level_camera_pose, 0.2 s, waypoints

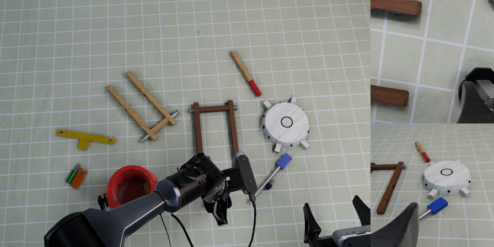R 297 935 194, -18 31 93, 98 8 16, 100. L 74 1022 235, 18 98 5, 23 0 -97, 28. Camera 1074, 0 93 37, 100 0 0
R574734299482531593598508516100 L519756309518598505523500403028

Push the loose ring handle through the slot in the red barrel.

L518758308518598505523500403028
